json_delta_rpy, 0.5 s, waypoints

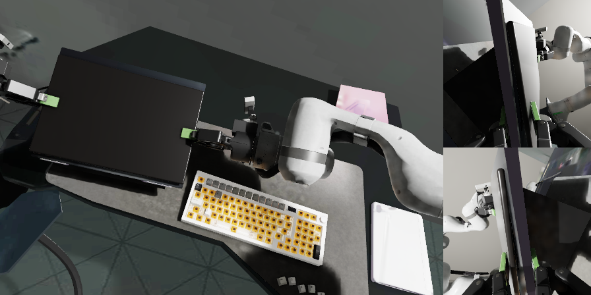R 506 4 168, 4 98 -20, 45 -19 -87, 34. L 487 321 163, 16 -97 -20, -42 -25 87, 34. Camera 0 3 864, 58 -10 -81, 17 -95 25

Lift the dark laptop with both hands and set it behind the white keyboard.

{"right": {"position": {"x": 57.1, "y": -180.6, "z": 17.8}, "rotation": {"roll": 0.9, "pitch": 0.0, "yaw": -2.4}, "grip": 0.00}, "left": {"position": {"x": 71.5, "y": -181.4, "z": 17.6}, "rotation": {"roll": -0.4, "pitch": 0.0, "yaw": -2.9}, "grip": 0.00}}
